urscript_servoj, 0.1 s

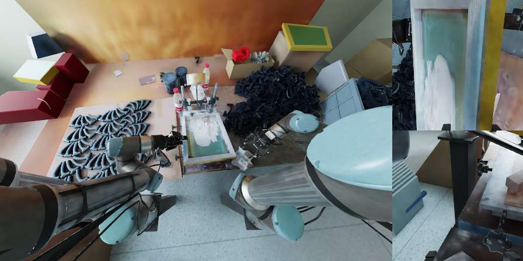R joints 51 -83 126 -82 -73 -343, 294 -271 100, -39 69 -61, 89 46 -4, 66. L joints 61 -83 156 -217 -126 -75, 340 90 183, 29 -83 -48, -29 40 -87, 36. Camera 106 29 741, 46 -1 -89, -1 -100 0
servoj([0.8931, -1.4499, 2.1929, -1.4357, -1.2732, -5.9896]) # right
rq_move(64) # right
servoj([1.0686, -1.4477, 2.7171, -3.7799, -2.1976, -1.3076]) # left
rq_move(149) # left

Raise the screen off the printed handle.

servoj([0.8727, -1.5847, 2.2097, -1.4437, -1.1728, -5.8233]) # right
rq_move(86) # right
servoj([1.0436, -1.6788, 2.6799, -3.5751, -2.1157, -1.5745]) # left
rq_move(151) # left
